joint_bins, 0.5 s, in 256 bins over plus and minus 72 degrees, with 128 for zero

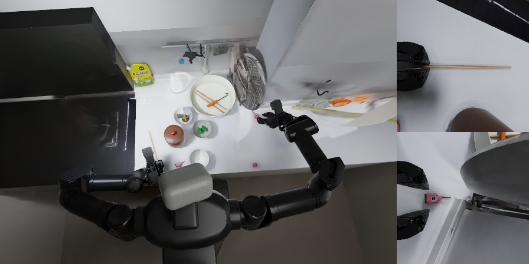R joints 108 -99 -94 -90 -69 33 21, 505 -457 47, 51 27 -82, 46 -89 -1, 38. L joints 112 114 63 -147 109 -22 82, 276 191 13, 40 10 -91, 24 -97 0, 6. Camera 77 -49 1219, 29 -1 -96, -7 -100 -1

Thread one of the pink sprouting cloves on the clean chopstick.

130 125 129 130 127 126 126 106 128 128 128 128 128 128 128 0
